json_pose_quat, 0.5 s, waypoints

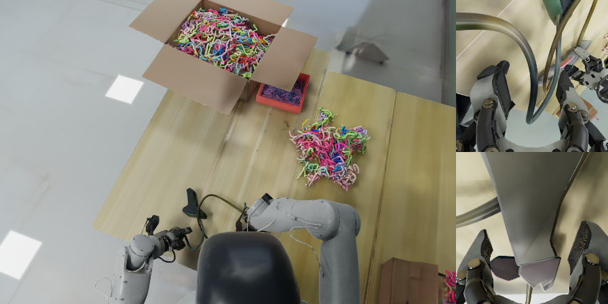R 397 -89 26, 10 7 -99, -65 -75 -12, 90. L 333 182 105, 41 -52 -75, 55 -52 66, 51. Camera 72 23 1318, 46 0 -89, 2 -100 1
{"right": {"position": [0.397, -0.089, 0.026], "rotation": [0.052, -0.935, 0.349, -0.034], "gripper": 0.090}, "left": {"position": [0.333, 0.182, 0.105], "rotation": [0.341, 0.865, 0.355, 0.095], "gripper": 0.051}}

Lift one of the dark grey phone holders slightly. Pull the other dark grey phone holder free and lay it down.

{"right": {"position": [0.397, -0.090, 0.026], "rotation": [0.050, -0.936, 0.346, -0.036], "gripper": 0.086}, "left": {"position": [0.334, 0.182, 0.105], "rotation": [0.341, 0.866, 0.354, 0.096], "gripper": 0.047}}
